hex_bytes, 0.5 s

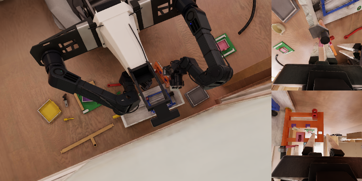R 100 1354 336, 59 70 40, -56 0 83, 33. L 200 1313 287, 0 100 1, -100 0 1, 13. Camera 1494, 0 99 15, 100 0 0

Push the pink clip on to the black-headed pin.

800800800800800800A8D880801800800800800FFF
